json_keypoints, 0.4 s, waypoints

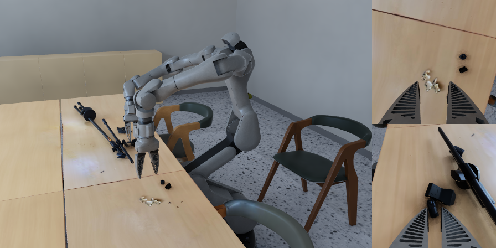R 398 -191 26, 0 50 -87, 100 0 0, 30. L 374 434 120, 0 1 -100, -94 -34 0, 70. Base. Camera 493 1761 831, -20 -92 -34, -98 21 0
{"right": {"points": [397.8, -250.9, 129.8, 373.2, -191.0, 25.8, 422.9, -191.0, 25.9]}, "left": {"points": [374.3, 433.4, 239.6, 332.2, 418.7, 119.5, 416.3, 449.5, 119.6]}, "base": [0.0, 0.0, 0.000]}

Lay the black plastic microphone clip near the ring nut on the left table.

{"right": {"points": [397.5, -251.0, 130.2, 378.3, -191.1, 26.2, 417.3, -191.2, 26.3]}, "left": {"points": [374.6, 432.2, 239.5, 332.0, 417.2, 119.5, 416.9, 448.3, 119.5]}}
